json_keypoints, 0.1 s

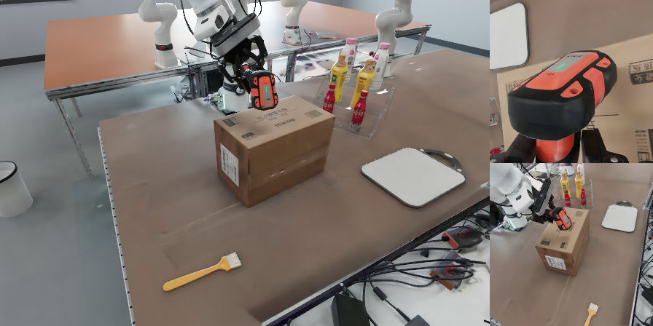R 544 -208 365, 17 48 -86, -6 -87 -49, 38. Camera 1206 -612 665, -70 38 -61, 48 87 0
{"arm": {"points": [524.2, -265.6, 468.1, 546.0, -183.0, 378.9, 542.5, -233.8, 350.2]}}

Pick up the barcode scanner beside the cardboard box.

{"arm": {"points": [528.2, -299.9, 476.6, 548.2, -233.6, 378.1, 547.0, -250.9, 368.2]}}
